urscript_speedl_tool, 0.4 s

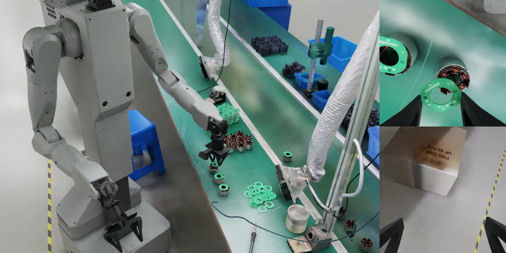R -212 1161 953, 47 59 -65, -71 -18 -68, 89. L 130 1243 1513, -1 100 2, -67 -2 74, 41. Base. Camera 1317, 0 56 83, 100 0 0

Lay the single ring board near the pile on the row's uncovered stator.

speedl(in_tool([0.000, 0.000, 0.000, 0.00, 0.00, 0.00]), a=5) # right
rq_move(3) # right
speedl(in_tool([0.002, 0.034, 0.010, 0.02, 0.02, 0.02]), a=5) # left
rq_move(168) # left
set_base([0.000, 0.000, 0.000])
